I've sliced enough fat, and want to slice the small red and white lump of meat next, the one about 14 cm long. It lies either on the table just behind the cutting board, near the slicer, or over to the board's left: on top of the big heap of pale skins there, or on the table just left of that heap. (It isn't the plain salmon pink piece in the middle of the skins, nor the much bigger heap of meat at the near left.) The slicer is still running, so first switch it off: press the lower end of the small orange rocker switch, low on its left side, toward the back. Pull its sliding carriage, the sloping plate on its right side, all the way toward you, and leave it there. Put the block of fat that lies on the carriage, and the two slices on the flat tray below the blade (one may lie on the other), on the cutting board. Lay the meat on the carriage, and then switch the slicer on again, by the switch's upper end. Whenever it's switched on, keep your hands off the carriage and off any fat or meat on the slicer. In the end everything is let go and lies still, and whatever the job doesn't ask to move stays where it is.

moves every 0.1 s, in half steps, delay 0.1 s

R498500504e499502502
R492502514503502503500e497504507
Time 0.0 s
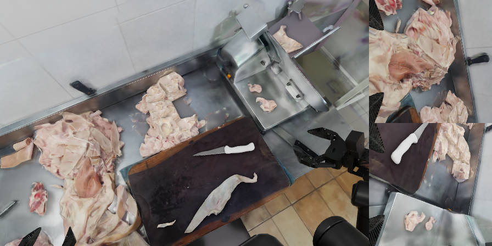C568 R604699313443559557569497573095e620679198 L395700241499557582600498502095e461687144

R483506530506502507500e495510513
R473510543506504511500e491514522
R463510556507506514500e489518530
R454508567510506517500e486522538
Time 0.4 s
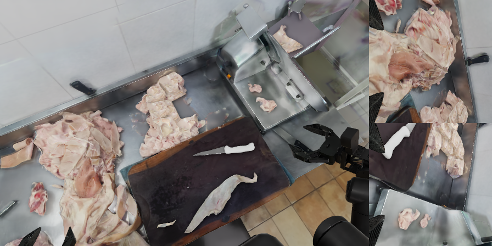C568 R600700320441554561571498570095e619681201 L395700241499557582600498502095e461687144

R446510577511506520500e484524543
R437512586510508522500e481526550
R426510592510510524500e476526557
R417508597509512525500e474524561
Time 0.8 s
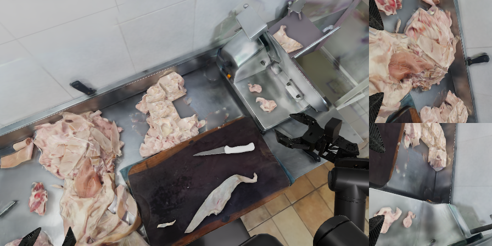C568 R588703339440538570577504564095e615686211 L395700241499557582600498502095e461687144

R412508600507512525500e472522566
R406510599503512523500e470520572
R401510599501514524500e466516575
R396512597500516522500e465512577
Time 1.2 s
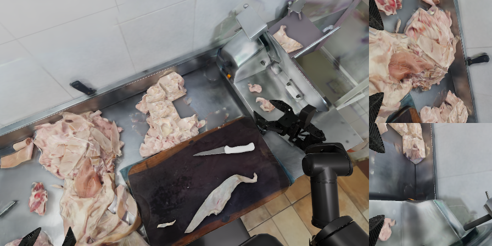C568 R573705357442527577581515556095e610690222 L395700241499557582600498502095e461687144

R394516592497516518500e463508576
R393518583493516517500e463504578
R397520578490518513500e463498578
R403524570488518508500e463494578
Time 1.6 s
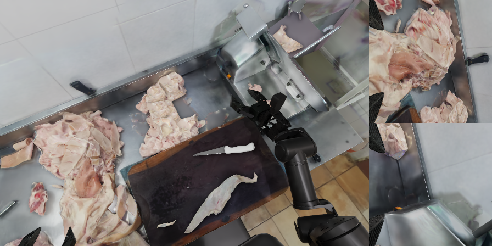C568 R551711378452524585587529540095e601691239 L395700241499557582600498502095e461687144

R411528562488518503500e463488578
R422530556486518498500e464484574
R435534546484520496500e465480572
R450530542486522492500e467476568
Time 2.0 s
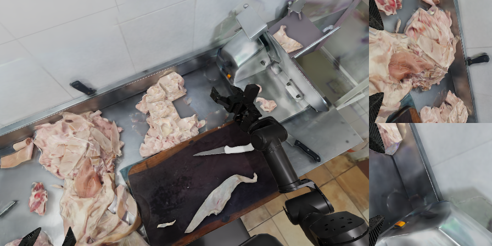C568 R537719389467534588592533522095e594688254 L395700241499557582600498502095e461687144

R464534533486520487500e469474563
R481528529487522484500e471472559
R498524525488524482500e472470556
R508518521489522480500e476470551
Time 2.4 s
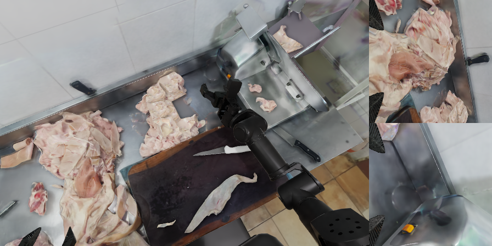C568 R533726394484545588597526504095e589684264 L395700241499557582600498502095e461687144

R523512518491522481500e479470545
R530506517493522482500e481470540
R536502513494520482500e483472536
R537496511496518483500e487474531
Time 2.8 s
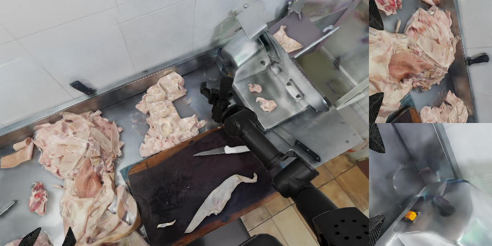C568 R540730396508553585598511484095e584678273 L395700241499557582600498502095e461687144

R535496509496518483500e487478525
R529494508497514486500e489482521
R519492506499510493500e494488515
R514494504500506496500e499494508
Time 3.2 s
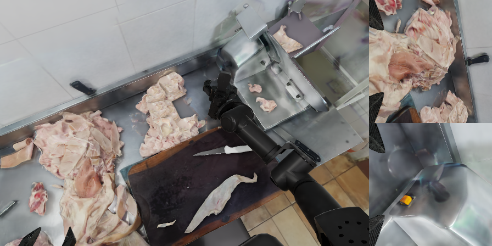C568 R546730397522553582596501473095e582674277 L395700241499557582600498502095e461687144

R508498501e501498503
hold
hold
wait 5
R503500503500502500460
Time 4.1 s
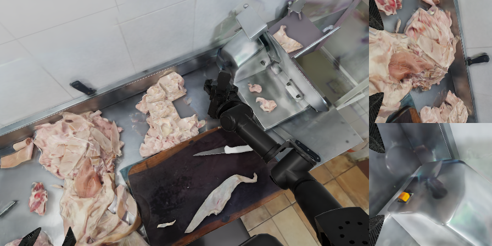C568 R547729398523553581596500472095e582674278 L395700241499557582600498502095e461687144

R507500505500504500460
R502500505500504500460
R499500506500504500460
R501498507501504503460
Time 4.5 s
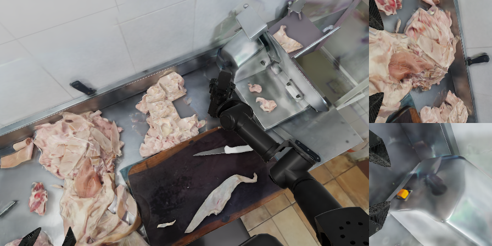C568 R549730399526553581595499470054e581673278 L395700241499557582600498502095e461687144

R502498505501504503460
R500498504500502500463
R498498504500502500478
R500498504500504500492
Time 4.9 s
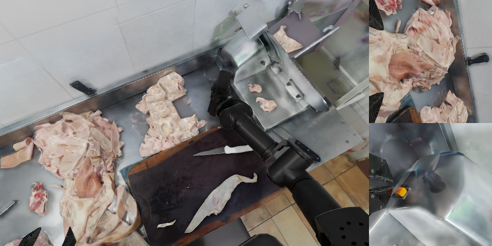C568 R550730400528553580595500467004e579672279 L395700241499557582600498502095e461687144

R502500505500506500500
R501498507
R501498507501504503500e493488510
R501498507
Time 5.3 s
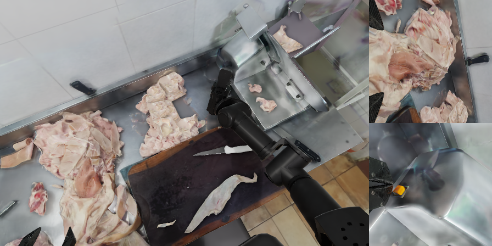C568 R551730400530553579593500464000e577671280 L395700241499557582600498502095e461687144

R504496506501502498500
R504496506
R502498505
R504498506
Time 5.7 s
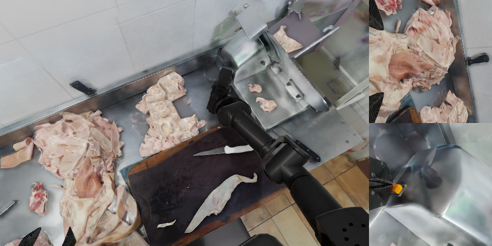C568 R552730402532553579593500463000e576670281 L395700241499557582600498502095e461687144

R505500504
R507500505
R510500507
R512500507
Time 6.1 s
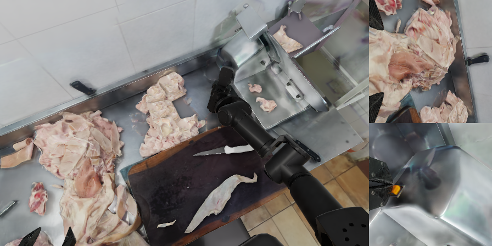C568 R552730402531553579593501463000e576669282 L395700241499557582600498502095e461687144

R510498507
R514498508
R500500500500500500500
R500500500
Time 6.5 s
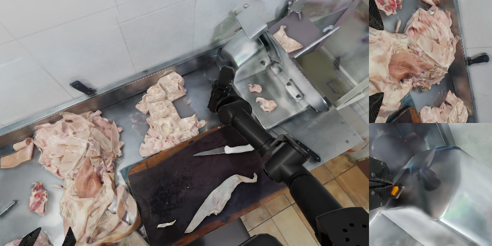C568 R552730403530553579593501464000e576669282 L395700241499557582600498502095e461687144

hold
hold
hold
hold
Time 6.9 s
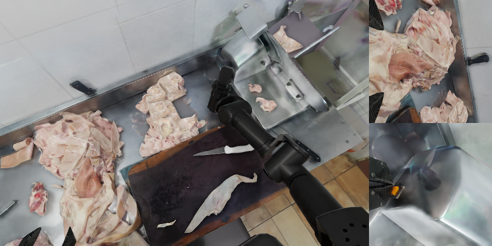C568 R552730403530553579593501464000e576669282 L395700241499557582600498502095e461687144

R481472472500502500540
R463444445500502500540
R470422453498494510540
R500412470496490516534
R530396487497490518522
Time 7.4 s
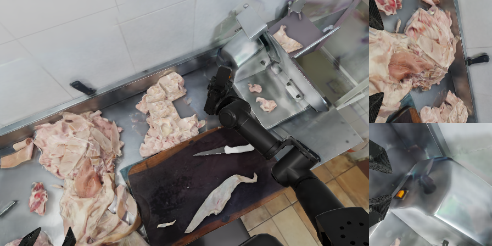C568 R547718394528556578593503464042e585672279 L395700241499557582600498502095e461687144

R528396486494488519512
R531394487494490519500
R531392487496490520500
R536394483497490518500
